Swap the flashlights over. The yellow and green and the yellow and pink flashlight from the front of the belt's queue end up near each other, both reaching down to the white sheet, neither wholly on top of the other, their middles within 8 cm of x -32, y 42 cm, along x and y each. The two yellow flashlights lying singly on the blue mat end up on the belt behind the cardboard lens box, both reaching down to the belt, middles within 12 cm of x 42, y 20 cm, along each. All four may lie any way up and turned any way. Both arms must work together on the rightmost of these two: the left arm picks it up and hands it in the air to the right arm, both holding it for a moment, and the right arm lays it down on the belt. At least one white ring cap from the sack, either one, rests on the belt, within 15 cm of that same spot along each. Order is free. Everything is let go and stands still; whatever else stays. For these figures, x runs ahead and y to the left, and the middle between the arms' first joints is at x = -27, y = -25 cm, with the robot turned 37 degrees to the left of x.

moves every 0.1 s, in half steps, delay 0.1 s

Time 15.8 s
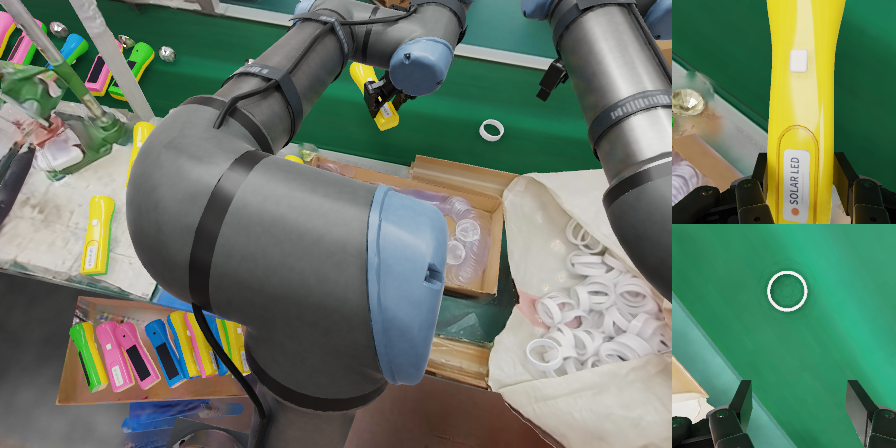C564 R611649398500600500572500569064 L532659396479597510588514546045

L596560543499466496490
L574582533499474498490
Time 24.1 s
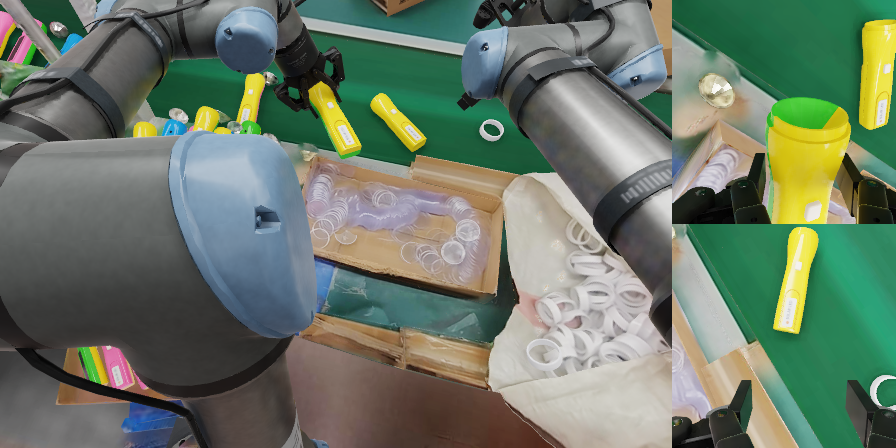C564 R562639385474594524568501573064 L502651391538593502580467550050

R411482476512498513500 L586490532500450500490
R413482477512496513500 L579492530500454500490
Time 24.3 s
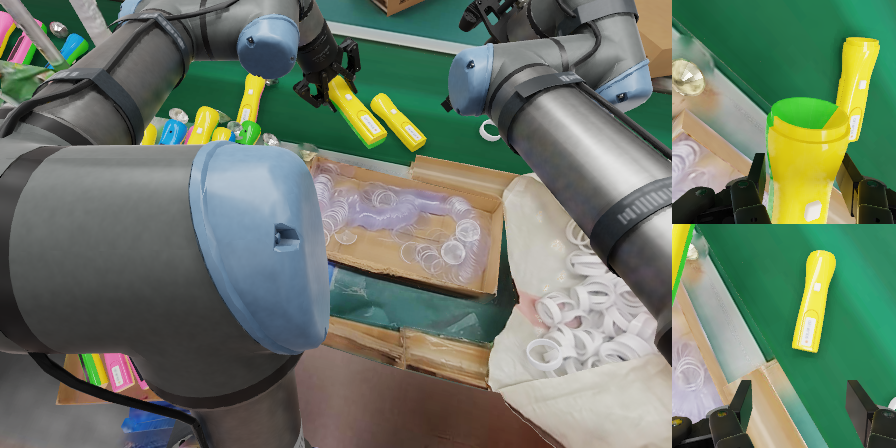C564 R553638382470591527567500574064 L510649394537593508570467563050

R426486479510498512500 L559492521500464500490
R436488483509498510500 L543492518500474500490
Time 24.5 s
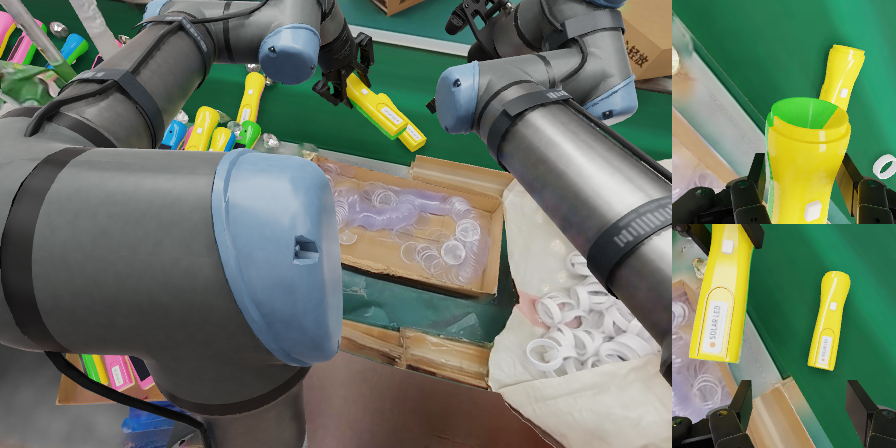C564 R546636380466589530567501575064 L516649396536593513562467571050

R454492487506498506500 L521498508500488500490
R461492489506498505500 L510500505
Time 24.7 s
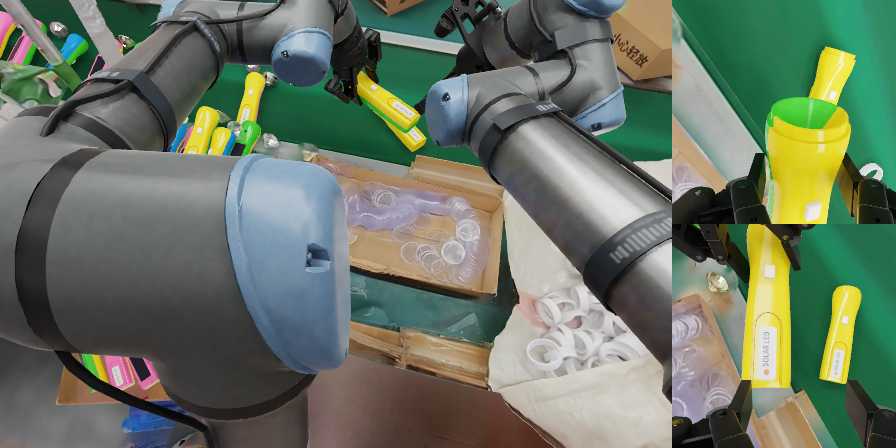C564 R542635379464588532566500575064 L519648397535593514558467575050

R479496494
R489498497
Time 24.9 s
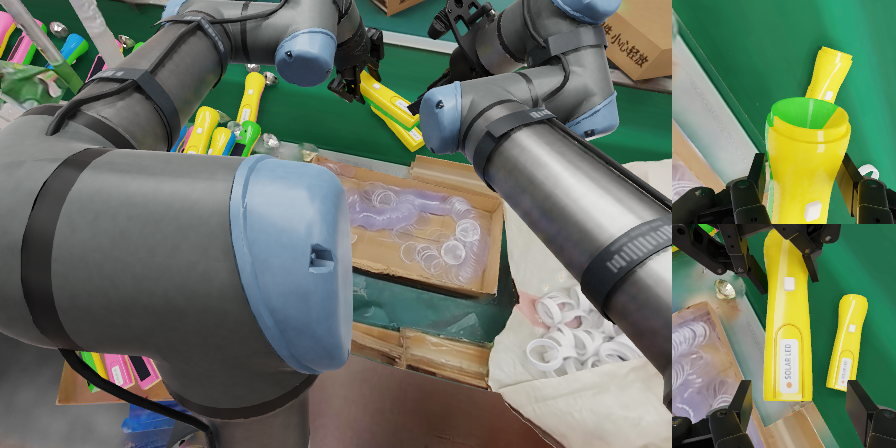C564 R539635378463587533566500575064 L519648397535593515558467575050

hold
hold
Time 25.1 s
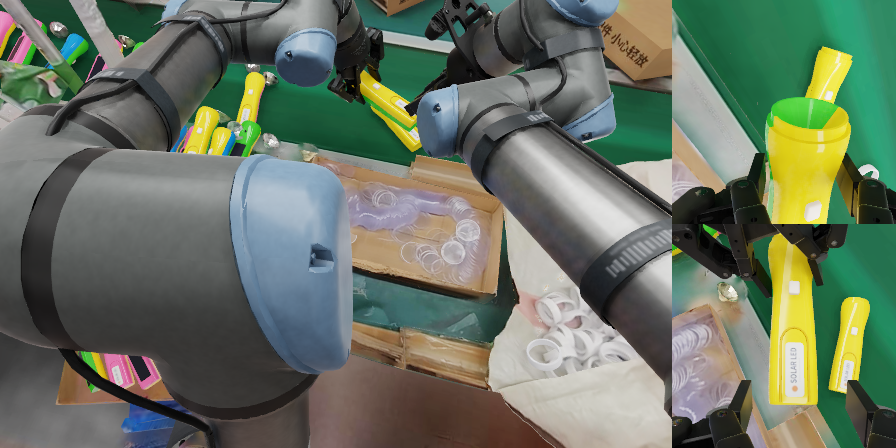C564 R539635378463587533566500575064 L519648397535593514558467575050

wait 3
R491522505
R482544510500502500500
R474566517
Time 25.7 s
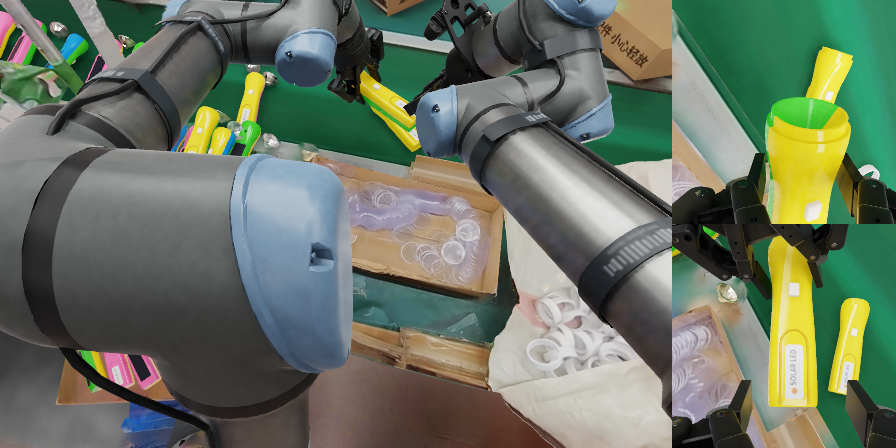C564 R538638379463587533566500575064 L519648397535593514558467575050

R473570521
R477560520
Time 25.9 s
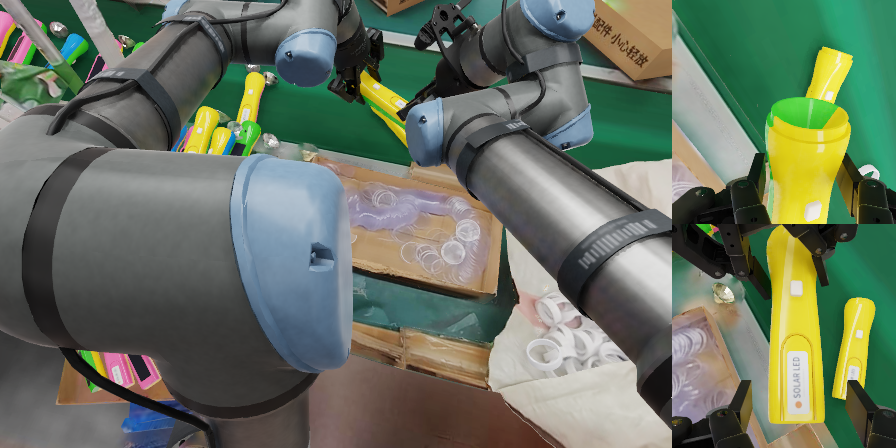C564 R535644381463587533567500574064 L519648397535593514558467575050

R481546514
R490522507500500500460
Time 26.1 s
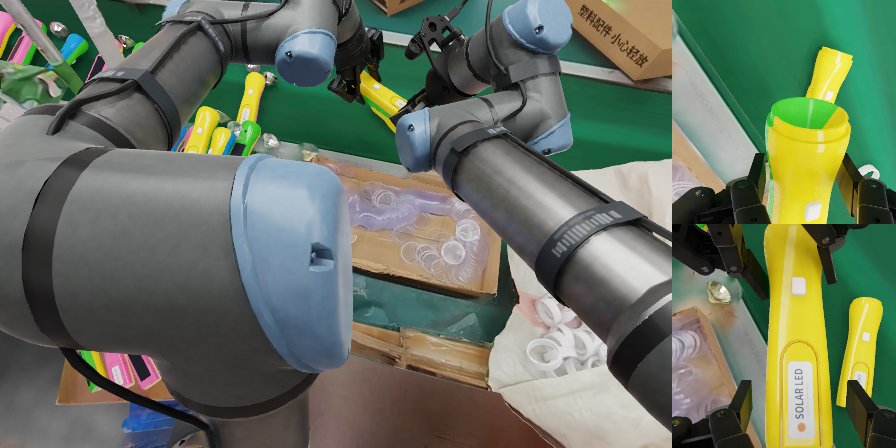C564 R534648383463587533567500574064 L519648397535593514558467575050

R497510503500500500460
R502500499500500500460
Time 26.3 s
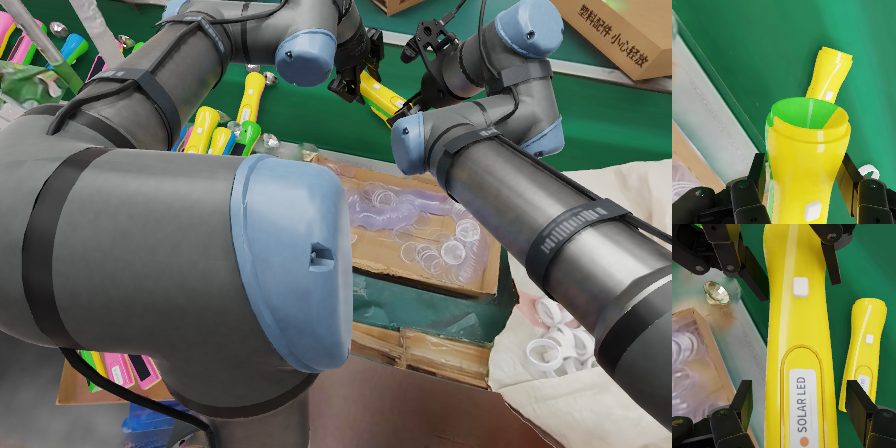C564 R533649383463587533567500574047 L519648397535593514558467575050

R502500499500500500460
R502500499500500500460
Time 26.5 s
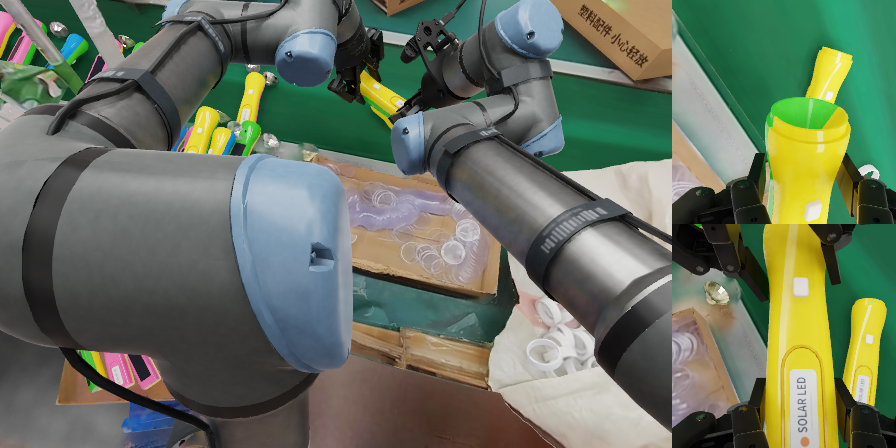C564 R533649383463587533567500574045 L519648397535593514558467575050

R502500499500500500460
R502500499500500500460
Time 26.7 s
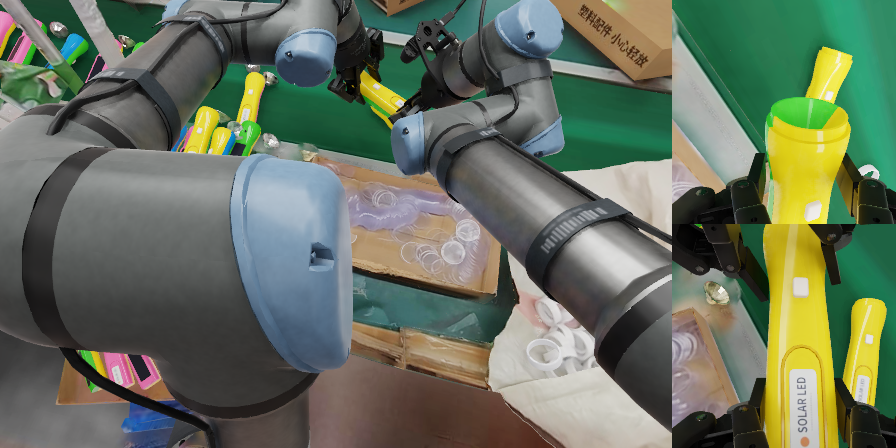C564 R533649383463587533567500574045 L519648397535593514558467575050

hold
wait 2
L500498500500500500514
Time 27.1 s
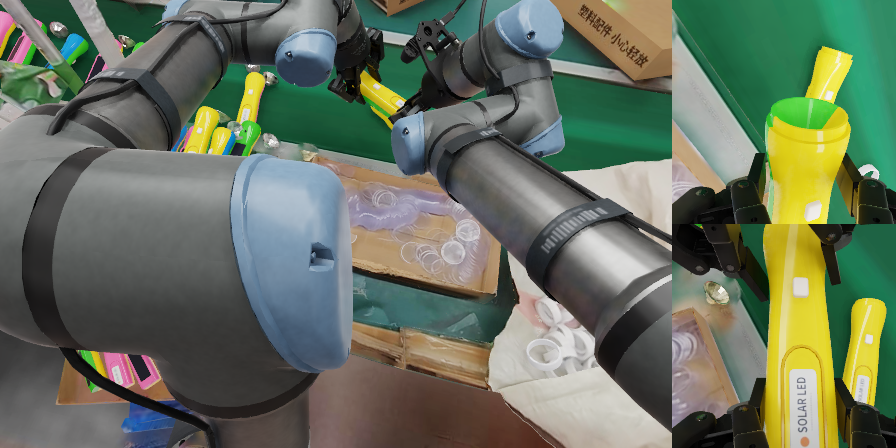C564 R533649383463587533567500574045 L519648397535593514558467575050

L498498501500500500513
L498496501500500500513
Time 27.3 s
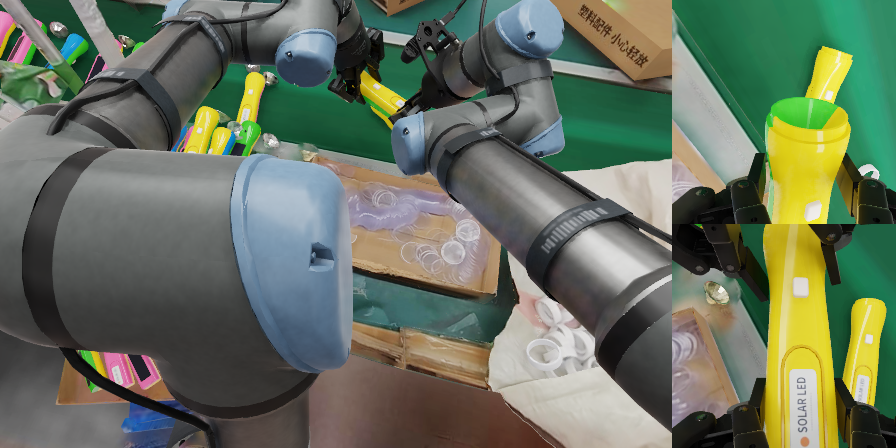C564 R533649383463587533567500574045 L519648397535593514558467575054

L498496501500500500508
L492478496
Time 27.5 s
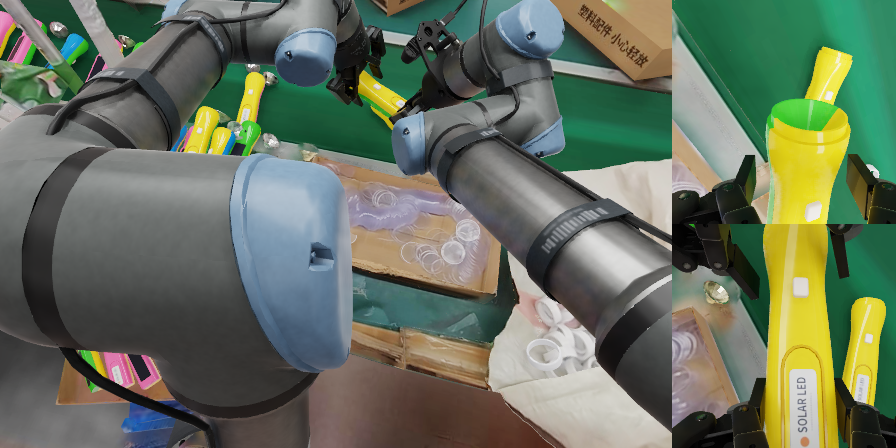C564 R533649383463587533567500574045 L519648397535593514558467575063

L485458492
L464428493
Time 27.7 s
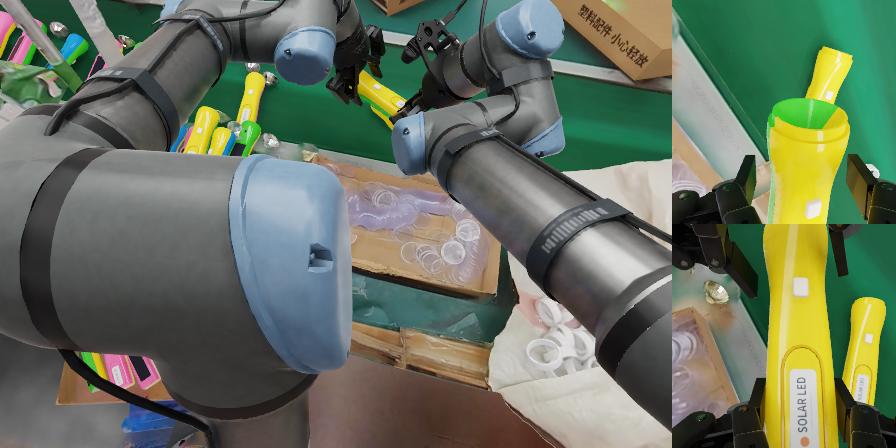C564 R533649383463587533567500574045 L518645397535593514558467575063

L448410495
R517500514 L411434518
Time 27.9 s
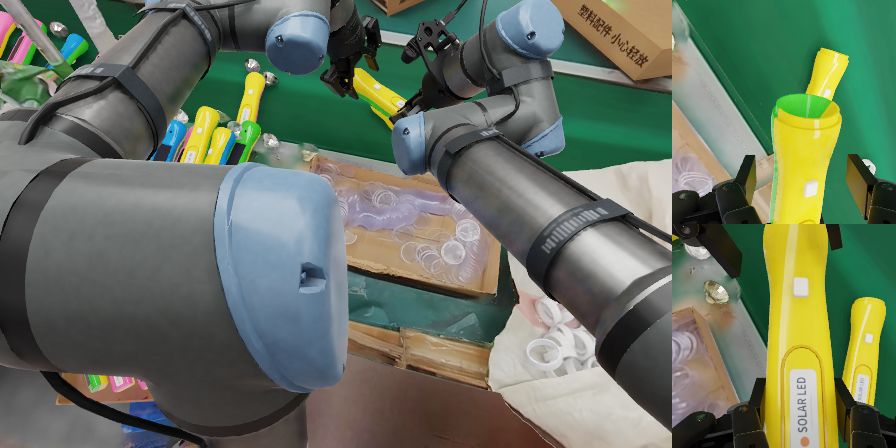C564 R533649383463587533567500574045 L513638396535593514558467575063

R535504525 L388468538
R571508551500502500490 L370504552501502502500
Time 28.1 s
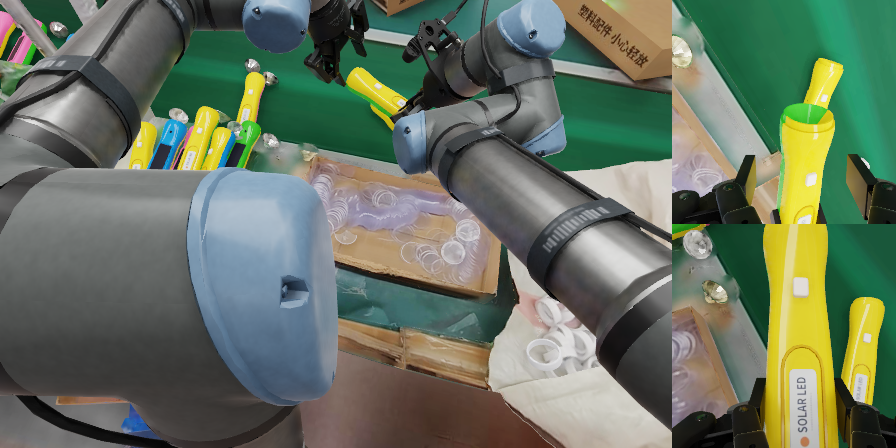C564 R536649385463587534567500574045 L504634399535593515558467574063

R590514564 L372514553501506504500
R611516578 L375532550506520511500
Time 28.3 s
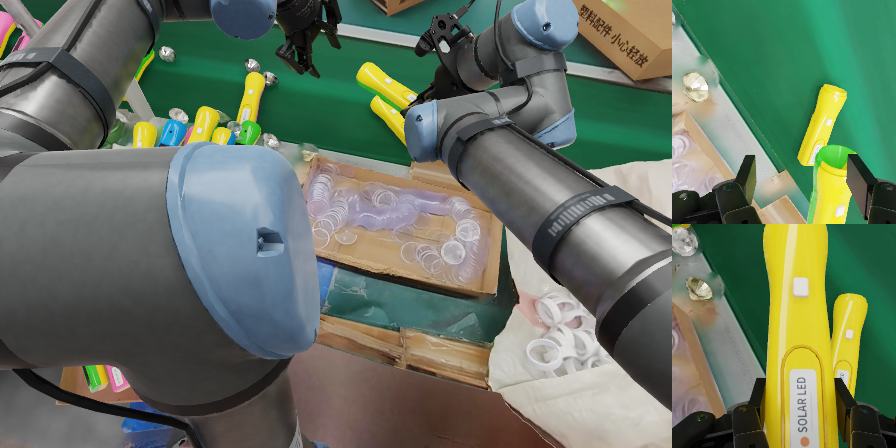C564 R544649390464587534568500574045 L492635404534593514559467574063

R613518579 L379546549507532517500
R613528579498502501490 L400558540509542522500
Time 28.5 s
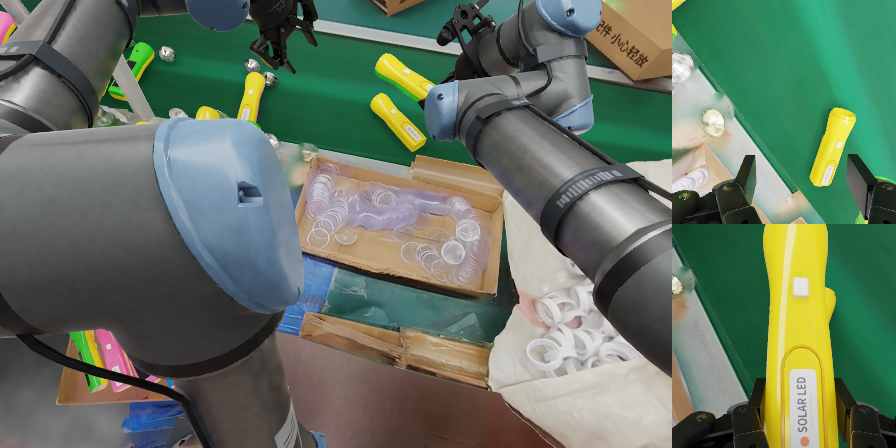C564 R554651398464587534567500574045 L481639409531594514567468567063

R608538577 L415560536507544523500
R590562564 L433562526509544522500
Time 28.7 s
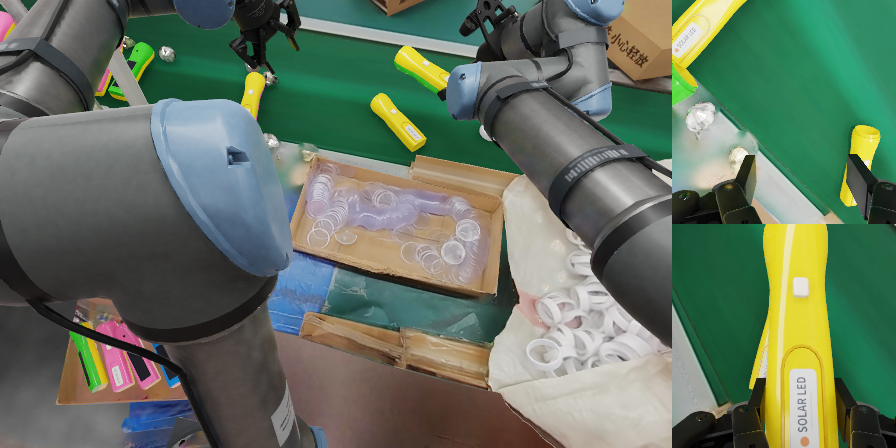C564 R564653405464587534568500573045 L473644412526596512578472556063

R576578554 L436560524509544522500
R545598530 L442562523510544524500
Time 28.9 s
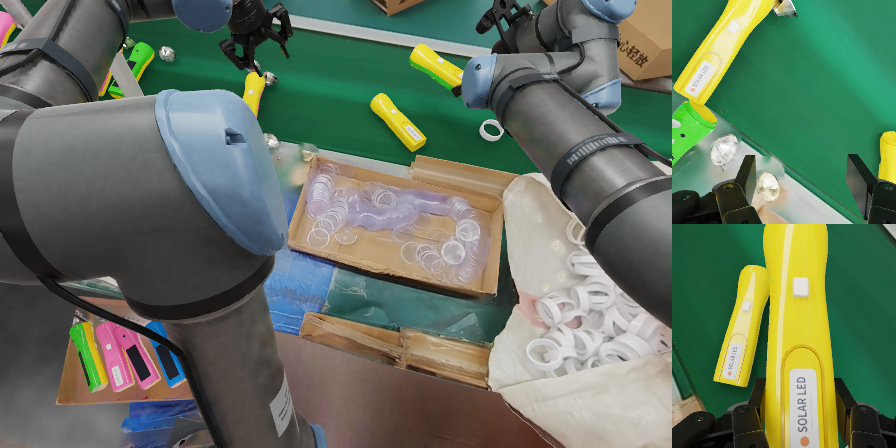C564 R572660410464587533568500573045 L467650414521597512587476543063

R527604519 L440562523510544524500
R506610505 L441562525510544524500
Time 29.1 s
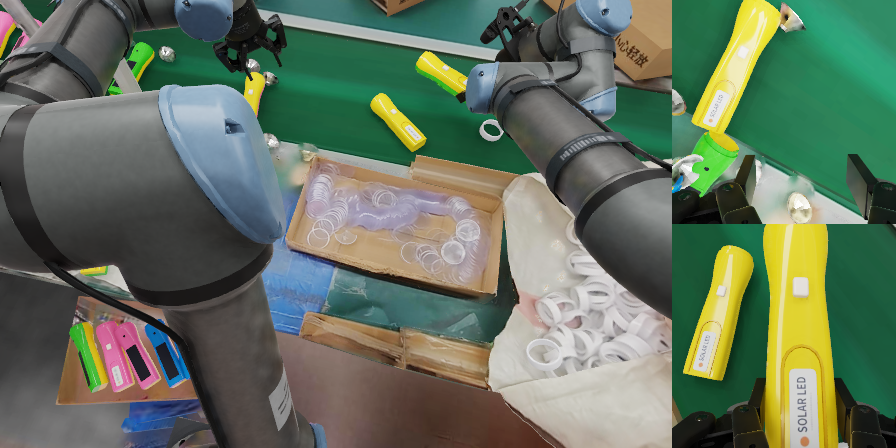C564 R574668412464587534568500573045 L462655417515598512594482530063

R503610501 L440562523510546524500
R499594498 L446560521507542523500
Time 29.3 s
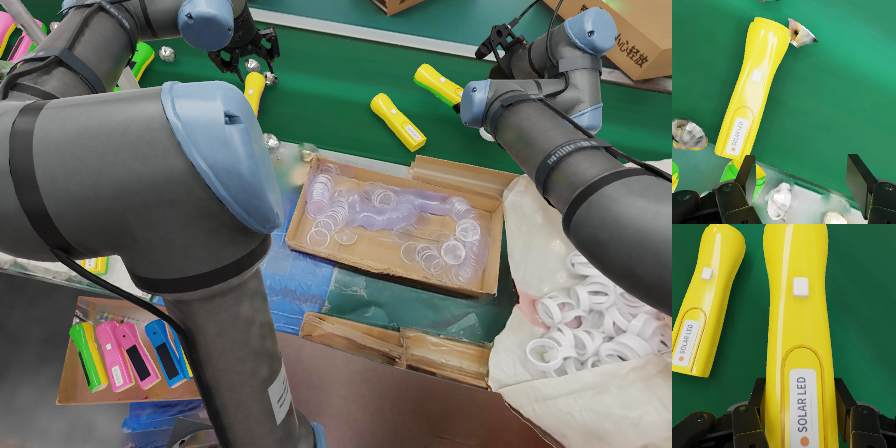C564 R575678412464587534568500573045 L456661419509599514598489515063

R500576500 L449554518509540520500
R500556500 L462542514505528515500
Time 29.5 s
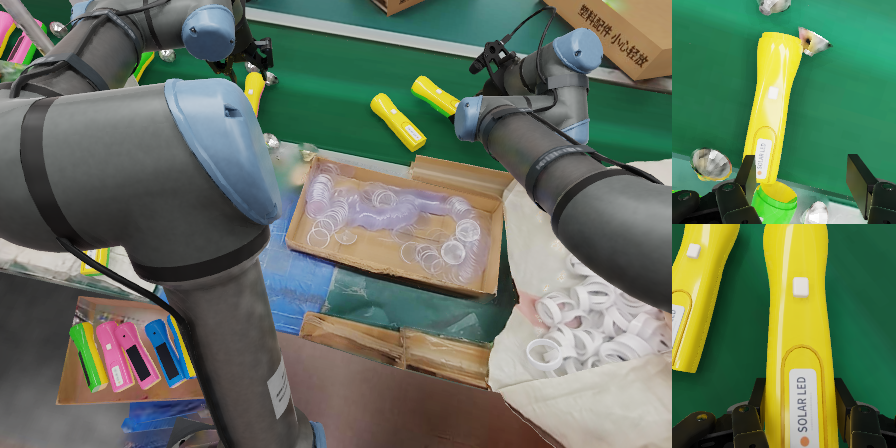C564 R575685412464587534568500573045 L452665421505599516600495503063

R500548500 L470532512504522511500
R499530498 L485518505502510506500
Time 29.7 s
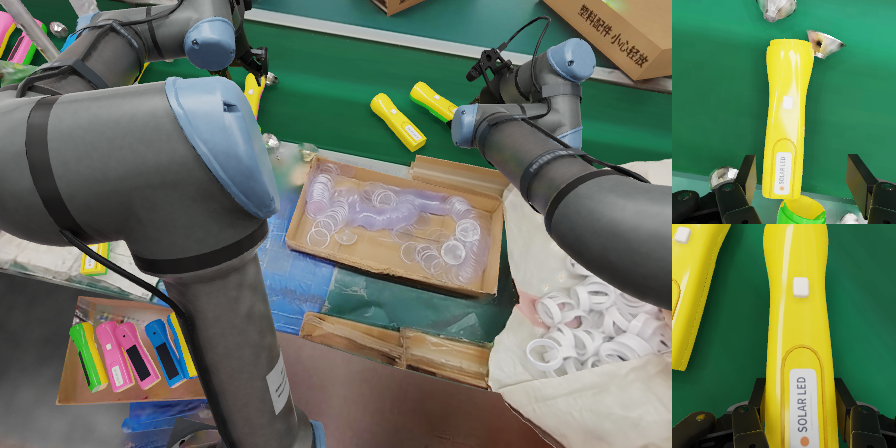C564 R575689412464587534568500573045 L449669422502599516600499495063

R499516498 L492506502501506502500
R499506498
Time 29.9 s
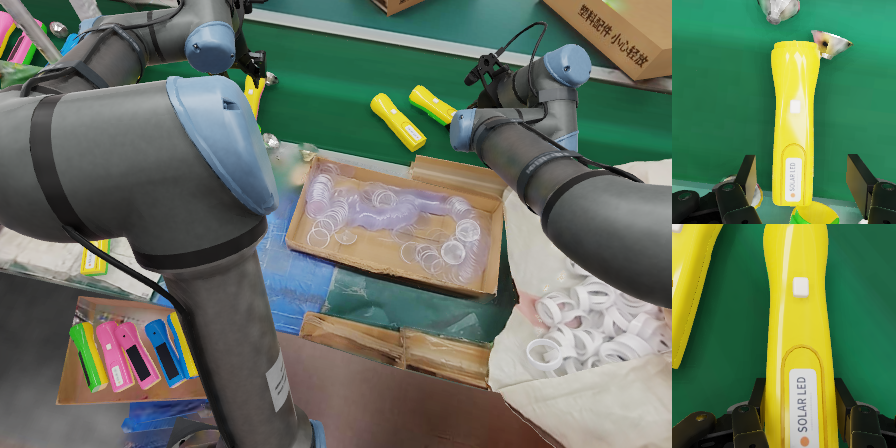C564 R575690412464587534568500573045 L448670422501599517600500493063

R500504500
R500504500
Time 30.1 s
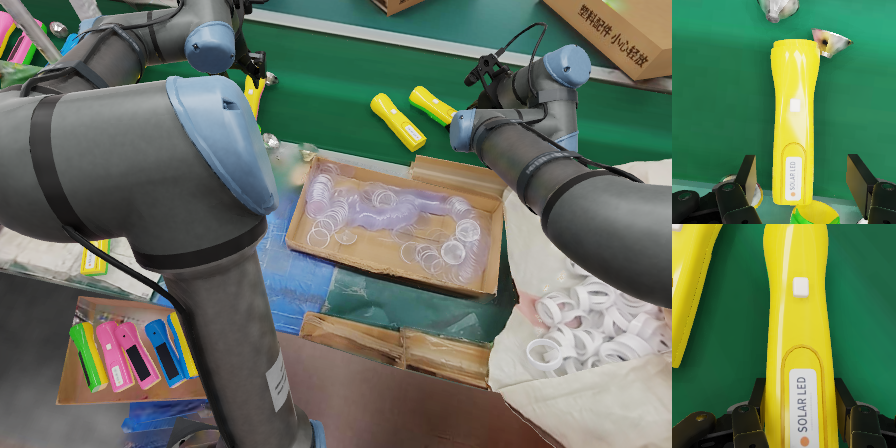C564 R575690412464587534568500573045 L448670422502599517600500492063

R500504500
hold
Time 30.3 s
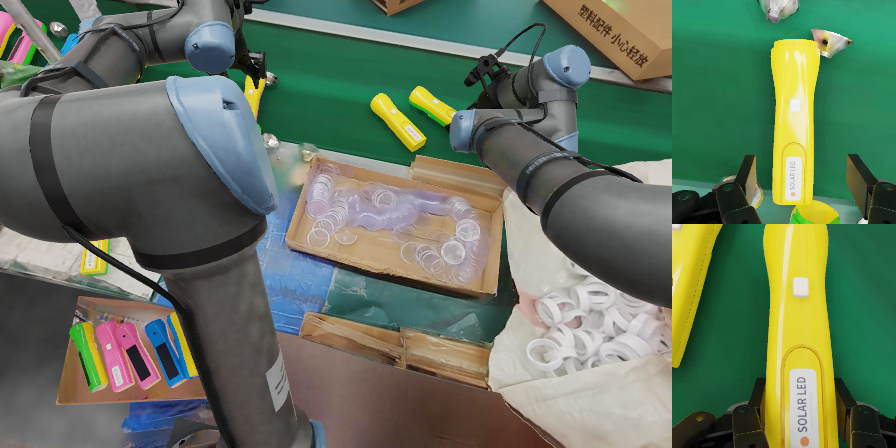C564 R575691412464587533568500573045 L448670422502599517600500492063

hold
hold
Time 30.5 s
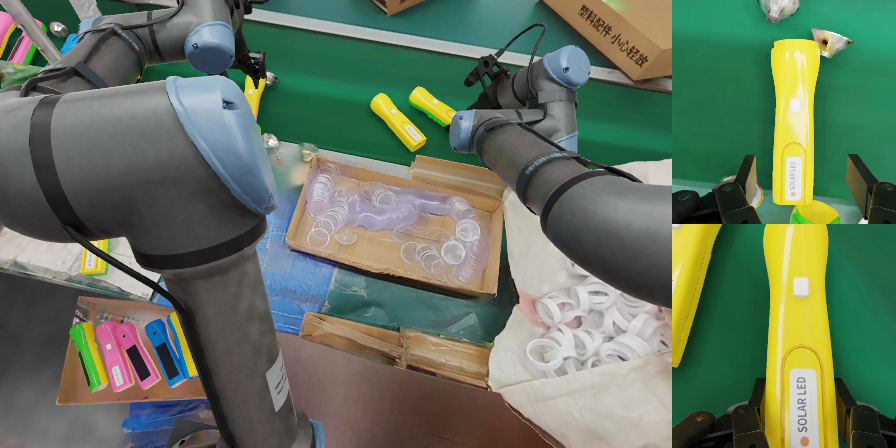C564 R575691412464587533568500573045 L448670422502599517600500493063

hold
R500500500502502499519 L499514504
R500498500502502499519 L501528508500502500500
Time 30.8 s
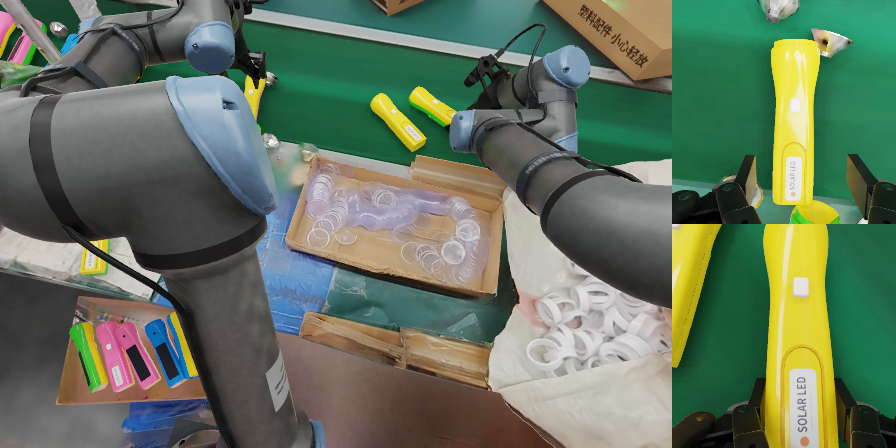C564 R575691412464587534568500573045 L448670422502599517600500493063

R501498497500502500519 L500552515500504500500
R500494500500500500513 L502564518500506500500
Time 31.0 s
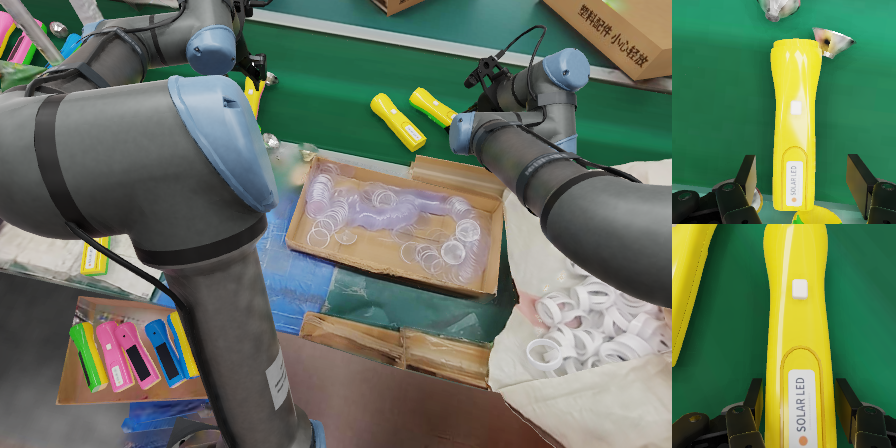C564 R575691412464587534569500573063 L448674423502599517600500492063

R506476494 L502570518
R515460487 L501568516
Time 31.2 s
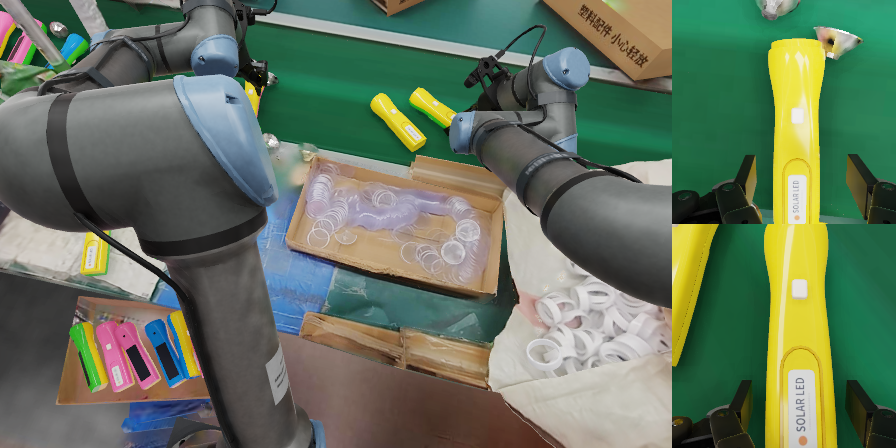C564 R575691412464587534569500573064 L448680425502599516599500490063

R529436472 L502556512
R537424465 L503548510
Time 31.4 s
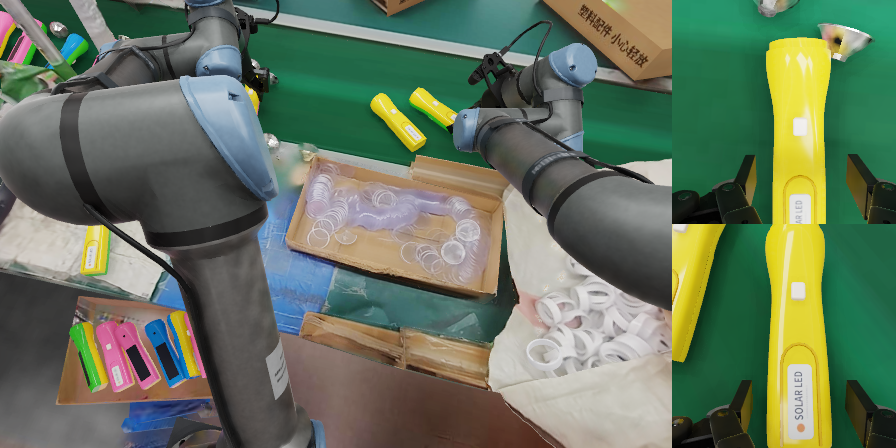C564 R577686410464587534569500573064 L448686426502599516599500490063

R550404453 L504536507
R558394444 L504532505
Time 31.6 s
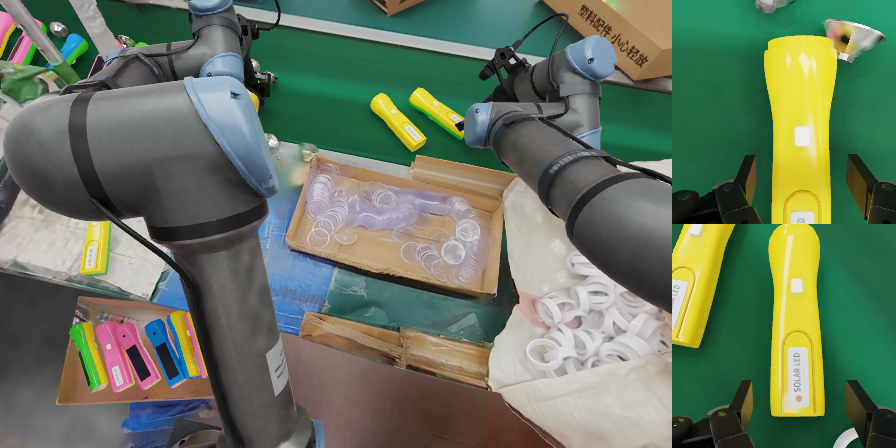C564 R581678406464587534569500573064 L448689427502599516599500490063

R562388438 L501516504503500501460
R562386438 L501506502503500501460
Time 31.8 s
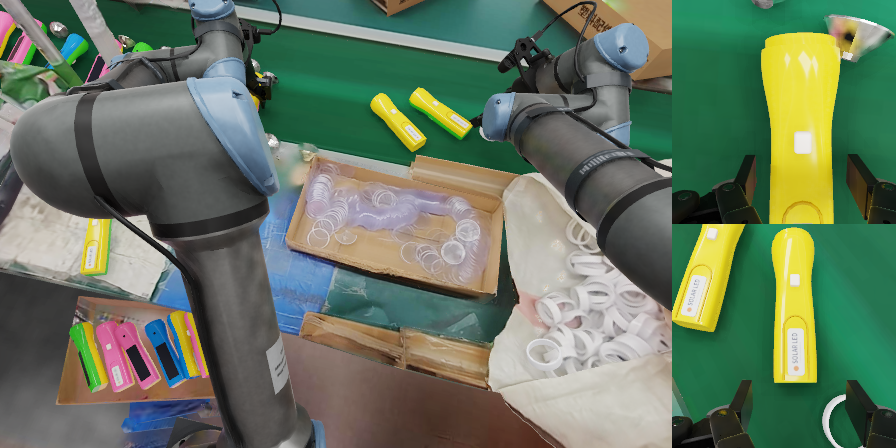C564 R587668400464587534569500573064 L448691427502599517599500490062

R558394444 L502500499500500500460
R554402447 L502496499500500500460
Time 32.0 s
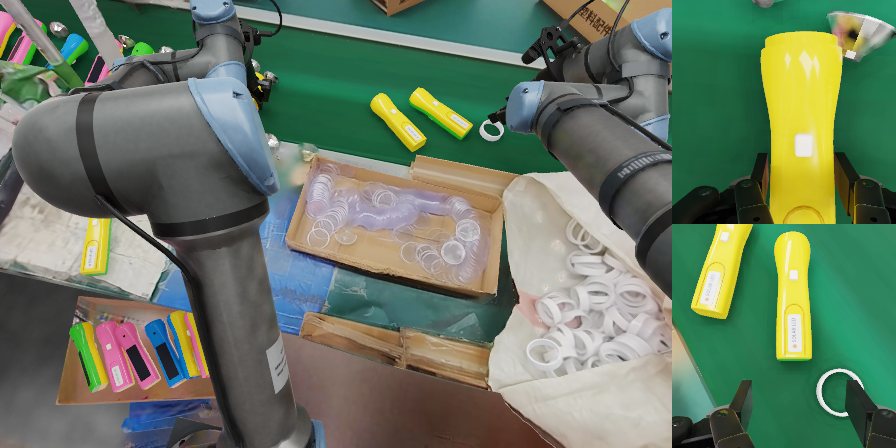C564 R593658395464587534569500573064 L448692427502598517599500490046

R542426459 L502496499500500500460
R532444469 L501498502500500500460
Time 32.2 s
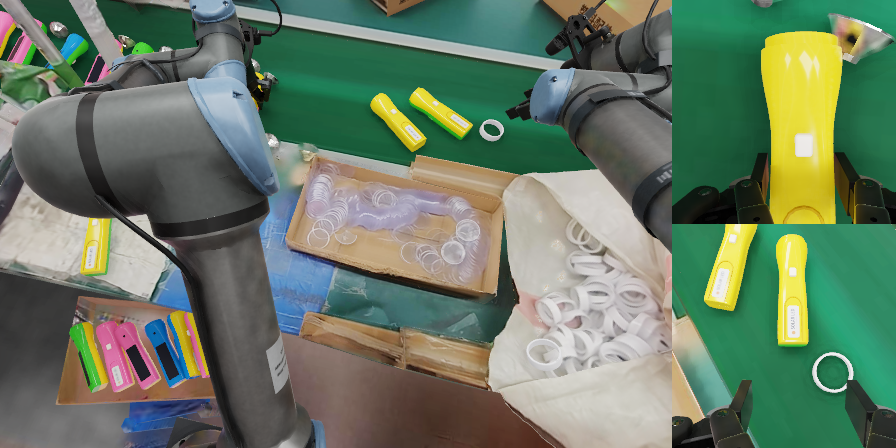C564 R597650391464587534569500573064 L448691427502599517599500490046

R516472484
R508488493
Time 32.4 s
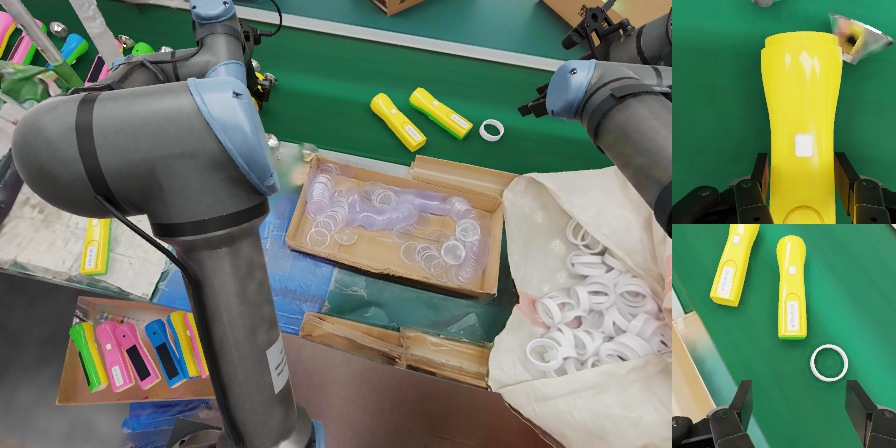C564 R599647389464587534569500573064 L448691427502599517599500490046

hold
hold
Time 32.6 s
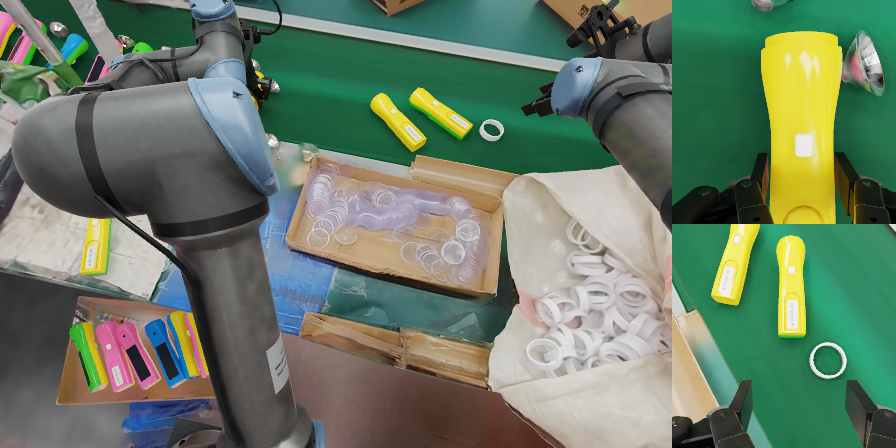C564 R599647389464587534569500573064 L448691427502599517599500490046

hold
hold
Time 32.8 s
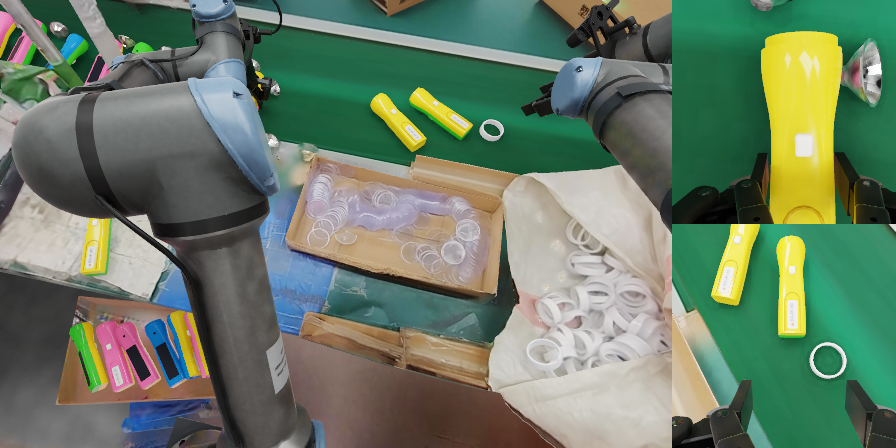C564 R599647389464587534569500573064 L448691427502599517599500490046

L499478498
L500456500
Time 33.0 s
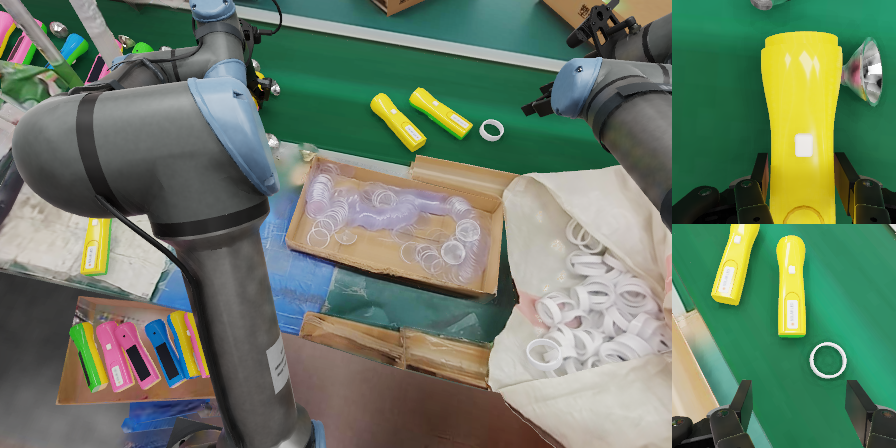C564 R599647389464587534569500573064 L448691427502599517599500490046

L500410500
L499380503
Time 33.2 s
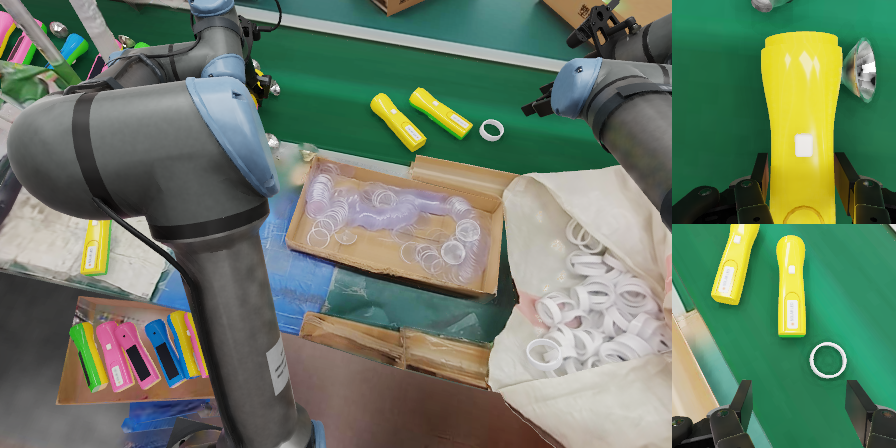C564 R599647389464587534569500573064 L448685427502599516599500490046

L496354495
L492350488
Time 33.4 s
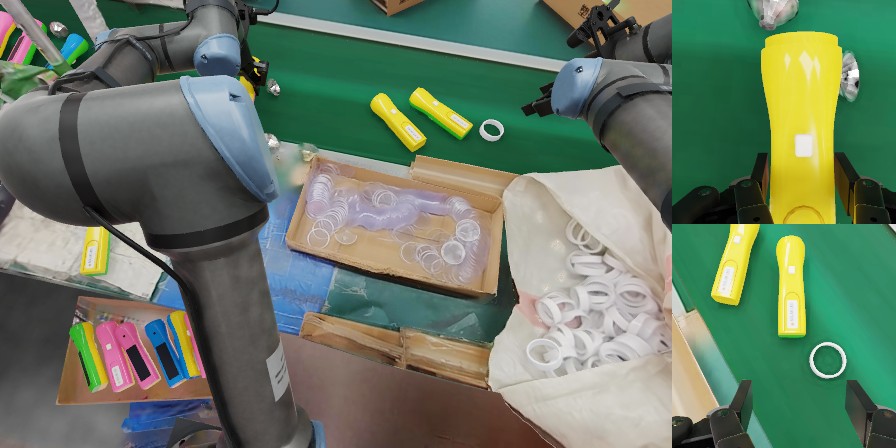C564 R599647389464587534569500573064 L448673427502599516599500490046

L471374448503496501490
L452400415503494501490
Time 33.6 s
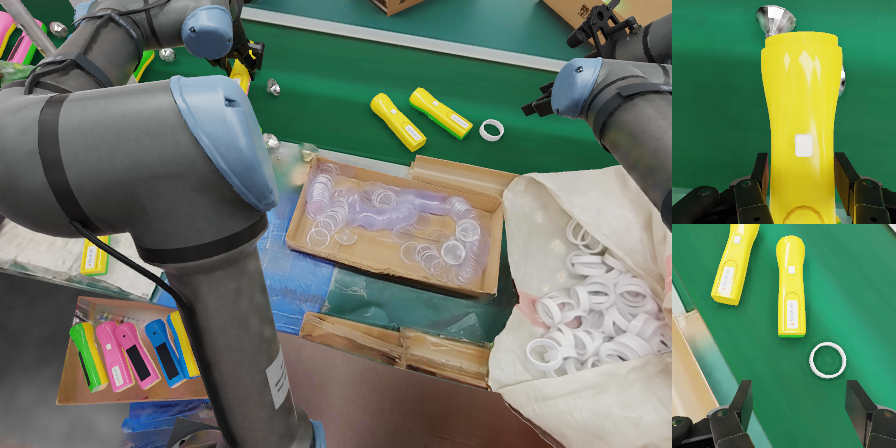C564 R599647389464587534569500573064 L447660424502599517600500490046

L435446380500492500490
L431472375500492500490
